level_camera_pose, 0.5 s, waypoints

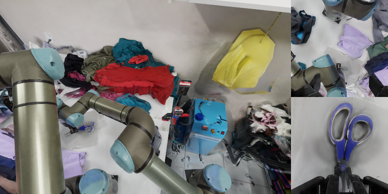R -459 945 452, 0 100 0, 48 0 -88, 15. L -400 498 333, 0 100 0, -84 0 -54, 88. Camera 967, 1 78 62, 100 -2 0
R385736363500600500548500412015 L400625333500600500416500446088

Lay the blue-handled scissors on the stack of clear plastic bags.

R385737363500600500549500413000
